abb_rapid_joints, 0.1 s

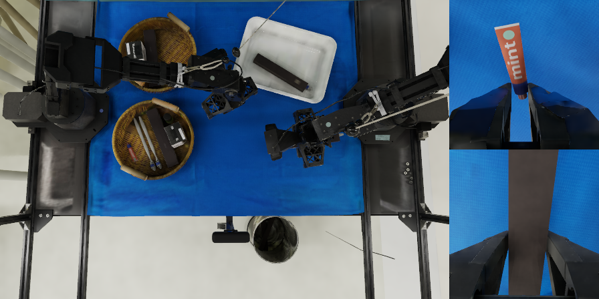R joints 23 -7 38 2 59 12, -107 -211 85, 0 -1 -100, 99 17 0, 27. L joints 0 27 -6 0 70 -119, -1 -4 71, 0 1 -100, 49 -87 -1, 12. Camera -235 11 958, 12 -1 -99, 0 -100 1
T_ROB_R: MoveAbsJ [22.7,-6.9,38.3,1.6,58.9,11.6], vmax, fine, tool0;
T_ROB_R: g_MoveTo 26.6;
T_ROB_L: MoveAbsJ [0.4,27.4,-6.4,-0.2,69.7,-119.3], vmax, fine, tool0;
T_ROB_L: g_MoveTo 11.6;

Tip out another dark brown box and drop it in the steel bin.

T_ROB_R: MoveAbsJ [23.0,-6.6,37.8,1.3,58.6,9.0], vmax, fine, tool0;
T_ROB_R: g_MoveTo 0.5;
T_ROB_L: MoveAbsJ [-0.2,24.7,-4.9,-0.2,70.7,-119.4], vmax, fine, tool0;
T_ROB_L: g_MoveTo 0.0;
